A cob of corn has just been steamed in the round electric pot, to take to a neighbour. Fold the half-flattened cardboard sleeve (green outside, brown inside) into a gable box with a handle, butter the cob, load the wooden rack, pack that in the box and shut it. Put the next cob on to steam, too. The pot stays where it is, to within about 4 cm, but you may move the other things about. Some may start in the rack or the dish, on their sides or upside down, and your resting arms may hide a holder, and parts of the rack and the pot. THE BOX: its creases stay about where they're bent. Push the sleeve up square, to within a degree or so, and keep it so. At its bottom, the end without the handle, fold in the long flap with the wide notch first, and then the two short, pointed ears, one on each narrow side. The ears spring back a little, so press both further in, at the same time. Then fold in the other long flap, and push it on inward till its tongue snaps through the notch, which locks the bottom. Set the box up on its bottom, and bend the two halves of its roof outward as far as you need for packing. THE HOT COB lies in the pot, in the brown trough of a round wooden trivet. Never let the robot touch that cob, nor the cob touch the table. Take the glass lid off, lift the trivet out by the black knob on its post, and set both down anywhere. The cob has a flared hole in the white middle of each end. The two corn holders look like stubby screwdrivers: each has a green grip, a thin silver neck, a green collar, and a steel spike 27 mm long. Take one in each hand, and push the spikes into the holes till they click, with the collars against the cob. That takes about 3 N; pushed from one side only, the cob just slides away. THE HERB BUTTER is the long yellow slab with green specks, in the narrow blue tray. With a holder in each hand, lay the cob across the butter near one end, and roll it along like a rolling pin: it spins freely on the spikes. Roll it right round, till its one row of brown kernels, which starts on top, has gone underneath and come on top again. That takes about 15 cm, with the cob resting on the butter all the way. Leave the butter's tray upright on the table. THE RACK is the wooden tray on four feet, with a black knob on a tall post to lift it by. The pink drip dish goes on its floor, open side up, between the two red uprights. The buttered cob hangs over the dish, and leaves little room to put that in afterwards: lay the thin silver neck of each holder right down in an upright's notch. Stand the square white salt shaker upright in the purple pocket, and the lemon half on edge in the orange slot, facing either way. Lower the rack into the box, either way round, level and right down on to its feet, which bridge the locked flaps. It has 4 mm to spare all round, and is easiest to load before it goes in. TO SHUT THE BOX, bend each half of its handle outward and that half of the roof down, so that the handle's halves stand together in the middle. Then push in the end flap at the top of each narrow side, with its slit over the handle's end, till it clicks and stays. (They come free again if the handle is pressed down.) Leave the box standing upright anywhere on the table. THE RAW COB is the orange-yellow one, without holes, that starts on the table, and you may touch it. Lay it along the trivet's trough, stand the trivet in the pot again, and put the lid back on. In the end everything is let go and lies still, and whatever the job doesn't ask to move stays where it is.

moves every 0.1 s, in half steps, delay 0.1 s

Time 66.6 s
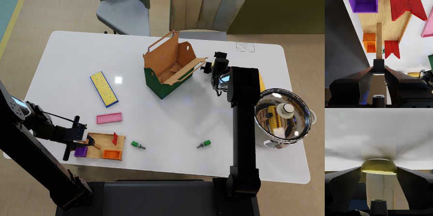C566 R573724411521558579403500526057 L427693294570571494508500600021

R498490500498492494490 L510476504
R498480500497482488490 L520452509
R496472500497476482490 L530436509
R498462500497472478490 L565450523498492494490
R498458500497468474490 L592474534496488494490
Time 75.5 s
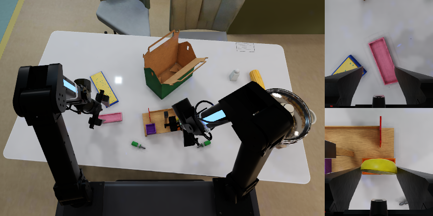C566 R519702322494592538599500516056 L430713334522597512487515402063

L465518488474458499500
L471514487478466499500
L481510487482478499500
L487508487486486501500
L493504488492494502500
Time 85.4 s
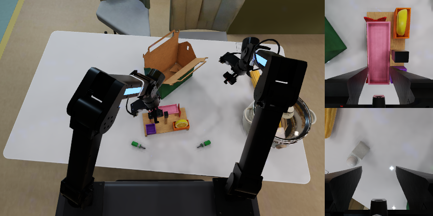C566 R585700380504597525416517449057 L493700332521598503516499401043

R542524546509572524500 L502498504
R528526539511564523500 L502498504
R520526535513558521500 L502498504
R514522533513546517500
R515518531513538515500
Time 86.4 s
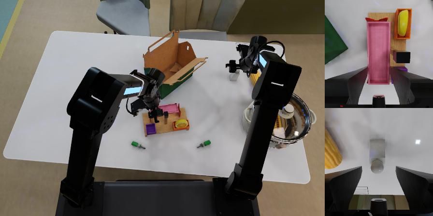C566 R593707391502594533400500505057 L493700333521598503516500401043

R504504506
R504506504
R504506504
R504506504
R504506504
R504506504
R504502504
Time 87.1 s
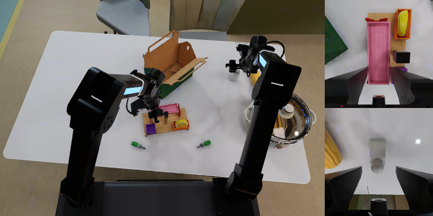C566 R593708391502594533400500505057 L493700333521598503516500401043

R504500504
R504500504
R502498504
R502500502
hold
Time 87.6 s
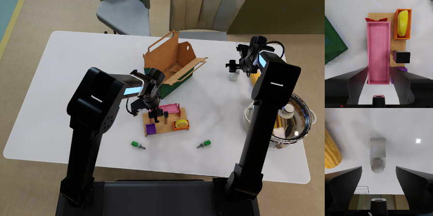C566 R593708391502594533400500505057 L493700333521598503516500401043

hold
R502516504 L502520500
R502530506 L502542500502500502490
R502538506 L502554500
R502534506 L500556500
R502524508 L498554502504500502490
R502518508 L498556502
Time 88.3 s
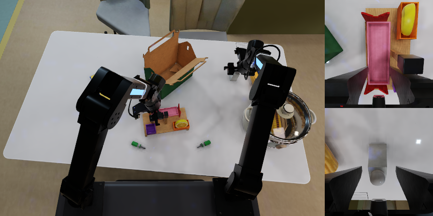C566 R593715392502594533400500505057 L493711333521598503516500401043

R502510504 L500544502
R502502502 L500534500
L502516502
L500506504
R500500502500500500460 L500500502504500502514
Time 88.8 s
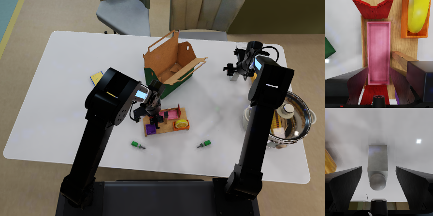C566 R593716392502594533400500505057 L493718333521598504516501401043

R502500502500500500460 L498502500504500502507
R500500500500500500460 L498502498502500502505
R500502496500500502470
R500502498500500502471
R500502498498500500471
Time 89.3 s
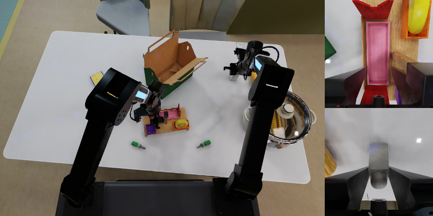C566 R593716393502594534400500505031 L493718333521598505516502401050

hold
hold
R498502496
hold
hold
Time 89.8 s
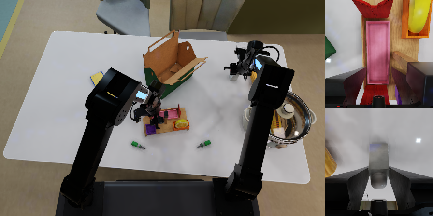C566 R594716393502594534400500505030 L493718333520598505516502401050

hold
hold
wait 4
R496486496 L498484500
R494470494 L496468500
R486440493498496502490 L494438500
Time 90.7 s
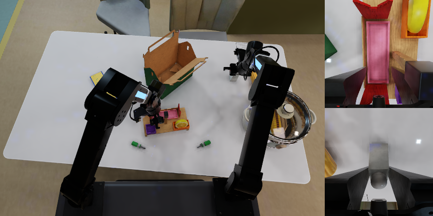C566 R593715391501595532400500505030 L493715333521598506516503401050

R484416497498494502490 L488422495
R455414476488484503490 L484400493
R428424453478474505490 L482390493
R409434436470468507490 L472390497
R409438432466468508490 L466394500498504504500
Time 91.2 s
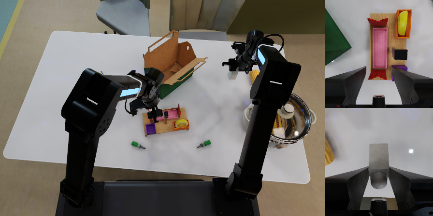C566 R581698384496598519400497493030 L491692333520598507517504401050

R413438428468468508490 L437450521501522514504
R415436428470468509490 L412506540507538524500
R411434432474466509490 L396546549508548532508
R407438433475466511490 L395552553510550533506
R403442435481464511490 L401550559512552533508
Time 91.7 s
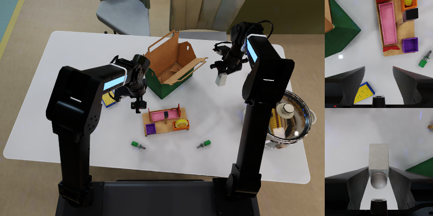C566 R560684367489599492406487469030 L471691342506600508492509401058

R403444437485462511490 L403550563515554531505
R399450439492460510490 L401548565515554531508
R397456437494458510490 L401548565514554533506
R397460437498456510490 L399548567516552533508
R399462437502456508490 L401548567516552533506
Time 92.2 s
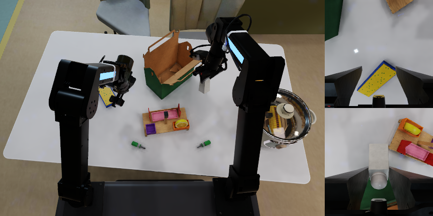C566 R536674352488597480421479442030 L449703355488597519453511413069

R401464435506454508490 L403548569514552533508
R399468437508454508490 L401550567514552533506
R401476435512454507490 L413542562515548531506
R403482433514452507490 L423534558513544527500
R405494435520452507490 L440526549511534523500
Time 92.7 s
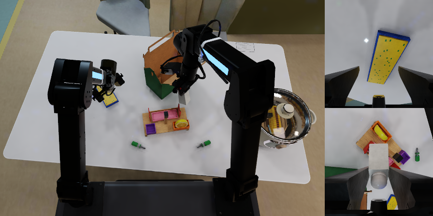C566 R513668335493598481449480416030 L427714367476591534424504436079

R405504441526454509490 L452520542509528516500
R410518452529456513490 L469514531507520512500
R414528460531458518490 L481508523506516508500
R421544472531458524490 L491504516504508504500
R423556478529458527490 L496502510
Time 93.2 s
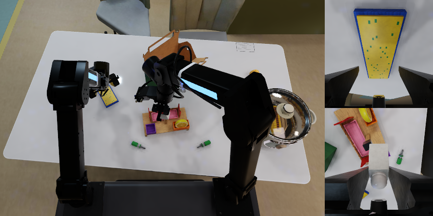C566 R494675319489599496484494402030 L420717372474588541415499447080

R432570489518460533490 L498500508
R440580493510458537490 L498502508
R458574500503466530490 L500502506
R470562503501476524490 L498502506
R478542507501486518490 L498502506
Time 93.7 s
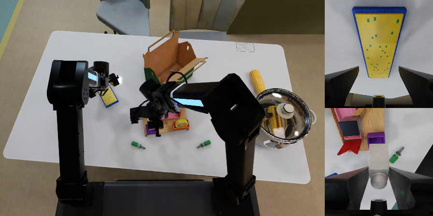C566 R485694316471596496511499401030 L420717372474587541415499447080

R484532505499490512490 L498502506
R488518507500494510490 L500502506
R490510506500496508490 L500502506
R490500506500498508490 L498500506
R492496504500498506490 L498500506
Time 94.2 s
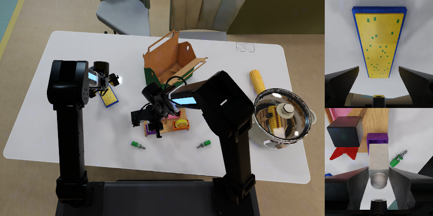C566 R484700316468595495515499401030 L420717373474587541415499447080

R492494504500498506490 L500500504
R494494504
R492494504 L500502504
R492494504 L500502504
R492494504 L500500504
R492494504
R492494504 L500502504
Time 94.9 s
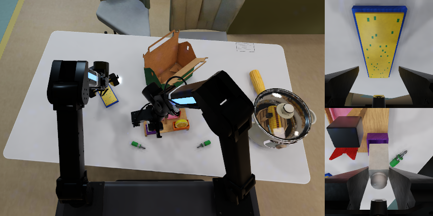C566 R484700316468594494515499401030 L420717373474587541415499447080

R494494504 L500502504
R496496504 L500500504
L500500504
L500500504
L500500504
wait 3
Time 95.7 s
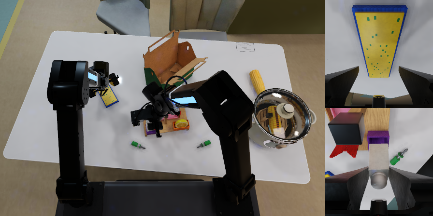C566 R483700316466594494516499401030 L420717373474587542415499448080

hold
hold
R502506500
R504512500
R504516500
R504520496
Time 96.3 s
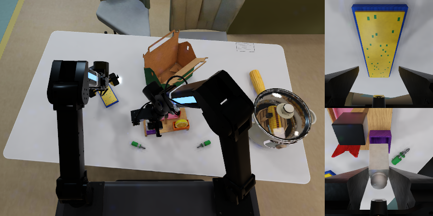C566 R483701317465594495515500401030 L420717373474587542415499448080

R502520494
R502520496
R502520496
R502518496
R502518496
